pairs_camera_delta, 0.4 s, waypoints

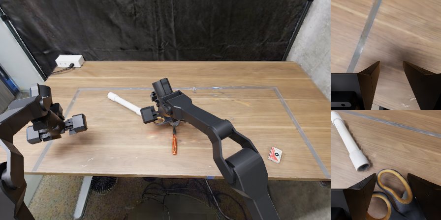R -19 6 795, -22 6 97, 93 -27 23, 54. L -382 95 704, -10 41 91, 94 -25 21, 43. Camera 632, -2 -68 -73

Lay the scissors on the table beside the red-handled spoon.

R: position x=-155 y=+79 z=-84 rotation rx=-0.4 ry=-12.5 rz=-13.3 grip=-10 | L: position x=+0 y=+0 z=+0 grip=+1
